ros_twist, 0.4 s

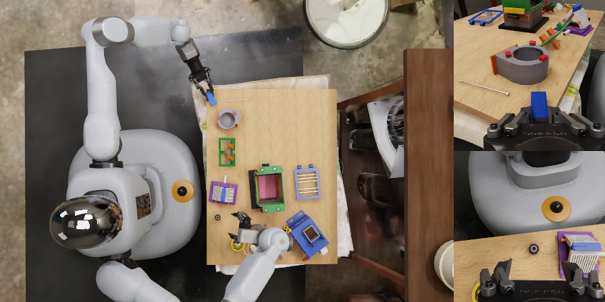R 373 -132 155, -43 12 -90, 25 97 0, 70. L 350 370 29, 30 -80 -51, -94 -35 0, 24. Camera 343 132 1992, 2 1 -100, 99 -12 2

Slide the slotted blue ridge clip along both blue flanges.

right_twist: {linear: {x: 0.000, y: 0.000, z: 0.000}, angular: {x: 0.00, y: 0.00, z: 0.00}}
right_gripper: {position: 0.070}
left_twist: {linear: {x: 0.013, y: -0.108, z: 0.167}, angular: {x: -0.02, y: -0.01, z: -0.21}}
left_gripper: {position: 0.000}
